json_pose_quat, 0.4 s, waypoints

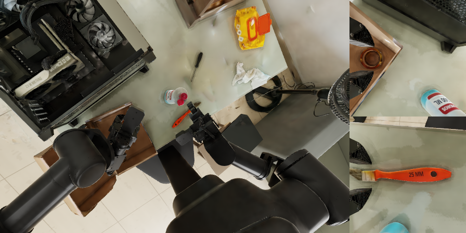R 171 -219 18, 21 -26 -94, 96 24 15, 42. L 289 77 141, 15 -25 -96, -84 -54 1, 42. Camera 361 21 870, -20 -15 -97, -48 -85 24
{"right": {"position": [0.171, -0.219, 0.018], "rotation": [0.166, 0.617, 0.768, -0.036], "gripper": 0.042}, "left": {"position": [0.289, 0.077, 0.141], "rotation": [0.074, 0.867, -0.475, 0.129], "gripper": 0.042}}

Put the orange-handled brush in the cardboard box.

{"right": {"position": [0.171, -0.218, 0.017], "rotation": [0.166, 0.618, 0.768, -0.035], "gripper": 0.000}, "left": {"position": [0.289, 0.077, 0.140]}}
